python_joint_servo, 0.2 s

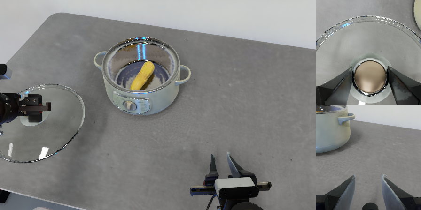R joints 55 80 13 49 37 8, 277 -105 100, 93 25 -28, 27 -96 3, 33. L joints 15 59 51 -46 1 0, 270 367 167, 55 14 -82, 25 -97 0, 46. Camera 65 1 604, 54 13 -83, 23 -97 0
right.servo_j([0.957, 1.392, 0.223, 0.852, 0.649, 0.148])
right.gripper.move(0.033)
left.servo_j([0.258, 1.031, 0.890, -0.802, 0.020, -0.003])
left.gripper.move(0.046)

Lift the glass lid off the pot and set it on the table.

right.servo_j([0.958, 1.381, 0.221, 0.883, 0.650, 0.144])
right.gripper.move(0.034)
left.servo_j([0.287, 1.009, 0.800, -0.715, 0.026, -0.002])
left.gripper.move(0.000)
